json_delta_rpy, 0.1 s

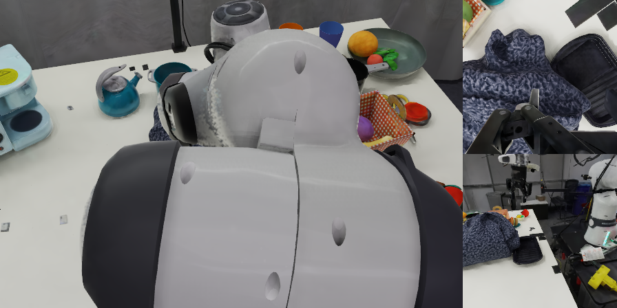R 408 -162 279, 12 -14 -98, -78 60 -17, 72. Camera -175 33 965, 64 -17 -75, -25 -97 0

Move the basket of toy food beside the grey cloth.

{"arm": {"position": {"x": 3.2, "y": -13.2, "z": -4.3}, "rotation": {"roll": -0.5, "pitch": 0.0, "yaw": 1.8}, "grip": 0.75}}
